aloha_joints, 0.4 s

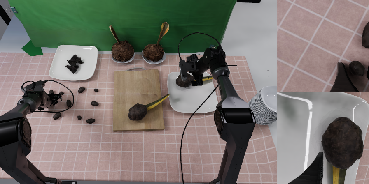R joints 1 124 -112 10 64 -101, 511 -248 102, 28 15 -95, 94 15 30, 90. L joints 14 107 -58 12 22 -23, 388 421 15, 37 19 -91, 47 -88 1, 35. Camera -28 0 863, 50 -1 -87, 2 -100 2
[0.245, 1.867, -1.014, 0.208, 0.377, -0.403, 0.35, 0.016, 2.173, -1.962, 0.181, 1.124, -1.770, 0.90]

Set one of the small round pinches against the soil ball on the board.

[0.245, 1.867, -1.014, 0.208, 0.377, -0.403, 0.03, 0.016, 2.173, -1.962, 0.181, 1.124, -1.768, 0.91]
